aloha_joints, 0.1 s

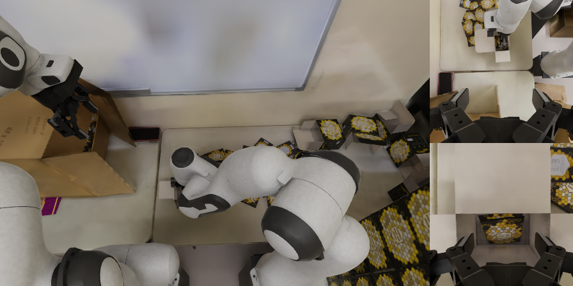R joints 33 -1 13 -151 -14 156 10, 325 93 128, 16 1 -99, 6 -100 0, 81. L joints 0 -30 19 -107 -7 73 61, 325 332 561, -1 -30 -96, -100 2 1, 85. Camera -102 11 1097, 55 -3 -84, -4 -100 1
[0.002, -0.529, 0.331, -1.871, -0.125, 1.268, 1.062, 1.00, 0.576, -0.017, 0.221, -2.629, -0.240, 2.716, 0.168, 0.95]

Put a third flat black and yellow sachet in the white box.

[0.002, -0.529, 0.331, -1.871, -0.125, 1.268, 1.062, 1.00, 0.563, -0.119, 0.184, -2.625, -0.068, 2.569, 0.009, 1.00]
